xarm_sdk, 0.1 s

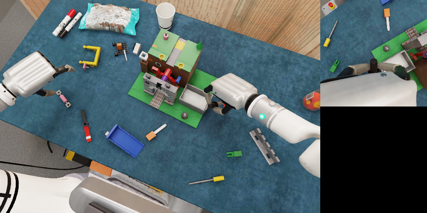R 371 -116 157, -36 19 -92, 57 82 -5, 13, tips -4 78 123, -2 116 129, -9 86 77, -27 86 72, -46 90 69. L 259 326 186, 34 -16 -93, 84 -39 37, 82, tips -3 48 136, -2 147 144, 10 86 85, 28 87 81, 46 93 78. Camera 132 -46 767, 28 11 -95, 39 -92 0
right.set_servo_cartesian([370.5, -116.3, 157.4, -176.6, -23.4, 144.0])
right.set_gripper_position(114)
right.move_thumb(-3.9, 77.9, 123.2)
right.move_index(-1.8, 116.4, 129.2)
right.move_middle(-8.9, 86.0, 77.1)
right.move_ring(-26.8, 85.6, 72.1)
right.move_little(-45.8, 90.4, 68.8)
left.set_servo_cartesian([258.9, 326.5, 185.8, 158.1, -0.1, 65.0])
left.set_gripper_position(738)
left.move_thumb(-2.9, 47.8, 135.5)
left.move_index(-2.2, 147.0, 143.8)
left.move_middle(9.7, 85.8, 85.1)
left.move_ring(27.7, 87.1, 80.6)
left.move_little(46.3, 93.3, 77.9)

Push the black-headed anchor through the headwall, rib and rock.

right.set_servo_cartesian([368.2, -111.3, 159.4, -177.1, -23.7, 146.3])
right.set_gripper_position(0)
right.move_middle(-8.9, 86.0, 77.0)
left.set_servo_cartesian([258.9, 326.4, 185.8, 158.1, -0.1, 65.0])
left.set_gripper_position(797)
left.move_thumb(-3.0, 48.0, 135.6)
left.move_index(-2.2, 146.7, 143.8)
